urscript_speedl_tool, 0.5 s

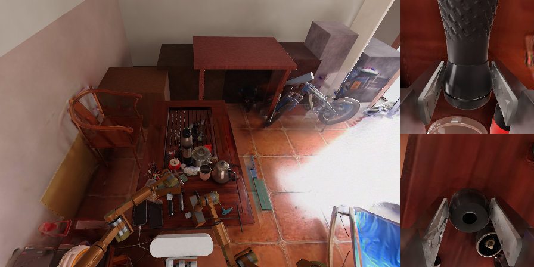R -18 1235 500, -19 97 13, -37 -19 91, 29. L -170 1244 628, 1 100 -2, -99 0 -17, 32. Camera 1272, 2 71 70, 100 -3 0

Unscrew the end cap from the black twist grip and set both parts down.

speedl(in_tool([-0.002, -0.001, 0.009, 0.00, 0.00, 0.00]), a=5) # right
rq_move(255) # right
speedl(in_tool([0.002, 0.001, 0.008, 0.00, -0.02, 0.01]), a=5) # left
rq_move(255) # left
